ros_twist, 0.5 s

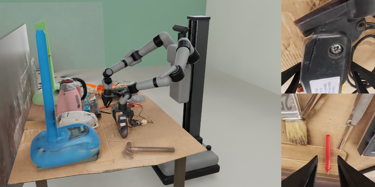R 508 -186 18, 14 0 -99, -10 100 -1, 36. L 476 167 38, -1 0 -100, -98 22 2, 89. Camera 914 1700 813, -32 -88 -34, -94 34 0

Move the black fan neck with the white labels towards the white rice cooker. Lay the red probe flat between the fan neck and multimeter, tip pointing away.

right_twist: {linear: {x: 0.000, y: -0.001, z: -0.016}, angular: {x: 0.00, y: 0.00, z: 0.00}}
right_gripper: {position: 0.035}
left_twist: {linear: {x: -0.002, y: 0.000, z: -0.004}, angular: {x: 0.00, y: 0.01, z: 0.00}}
left_gripper: {position: 0.089}
